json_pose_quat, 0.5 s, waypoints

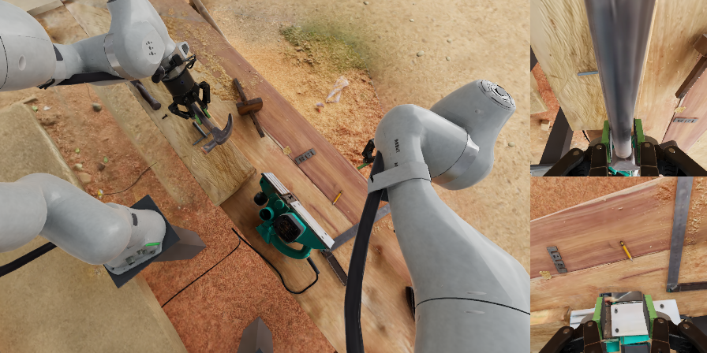R 620 -34 207, -21 8 -97, -22 -97 -3, 46. L 375 430 179, 3 -38 -92, 100 2 3, 27. Camera 262 -10 878, 19 22 -96, 76 -64 0
{"right": {"position": [0.620, -0.034, 0.207], "rotation": [0.028, -0.988, 0.111, 0.108], "gripper": 0.046}, "left": {"position": [0.375, 0.430, 0.179], "rotation": [0.148, 0.690, 0.697, -0.125], "gripper": 0.027}}

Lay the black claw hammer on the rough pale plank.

{"right": {"position": [0.625, -0.029, 0.104], "rotation": [-0.014, -0.987, -0.089, 0.132]}, "left": {"position": [0.374, 0.597, 0.125], "rotation": [0.133, 0.697, 0.691, -0.137], "gripper": 0.000}}
